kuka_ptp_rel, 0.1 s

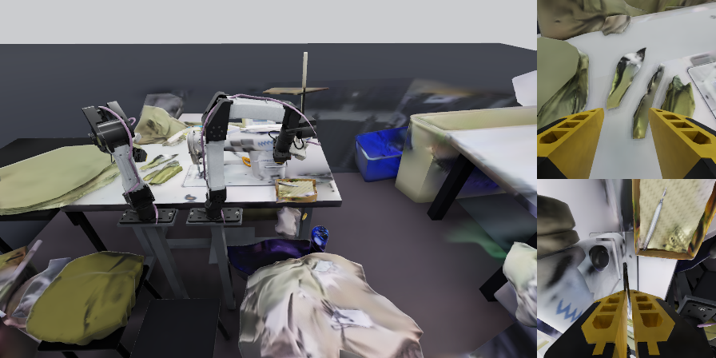R joints -71 96 83 -79 -25 18, 161 -383 170, 39 16 -91, -92 2 -40, 3. L joints 41 80 43 -24 36 46, 296 257 103, 68 -19 -71, -26 -97 1, 55. Camera -680 -323 712, 79 -2 -61, -2 -100 0

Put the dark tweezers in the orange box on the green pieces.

R: PTP_REL {A1 -0.86, A2 2.86, A3 1.56, A4 -0.15, A5 1.00, A6 -0.38}
R: GRIP(0.0)
L: GRIP(56.1)
